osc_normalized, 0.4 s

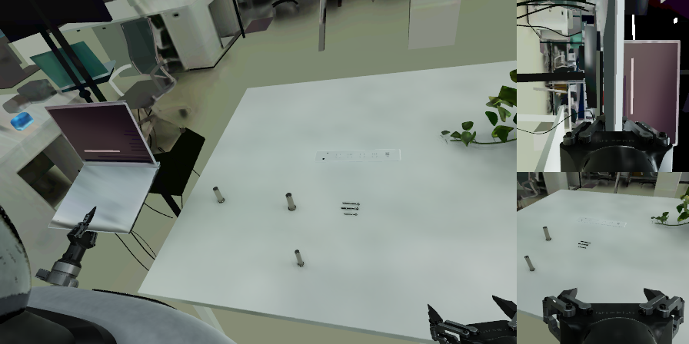R 304 -328 193, 79 25 -56, 29 -96 -1, 102. L 483 681 146, 98 1 22, -22 -1 98, 17. Camera 0 -205 801, 67 36 -65, 26 -93 -25

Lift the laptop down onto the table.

[0.000, 0.000, 0.000, 0.000, 0.000, 0.000, -1.00, 0.006, -0.003, 0.004, -0.003, -0.007, -0.009, 1.00]
